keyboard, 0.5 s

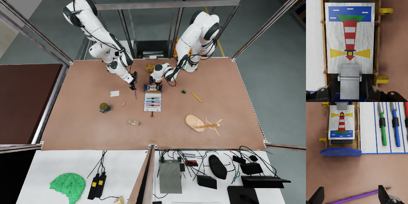R -212 905 515, 34 94 -1, -4 0 -100, 88. L 37 982 540, 0 100 1, 4 -1 100, 50. Camera 1039, -2 94 33, 100 2 0

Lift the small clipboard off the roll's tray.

-
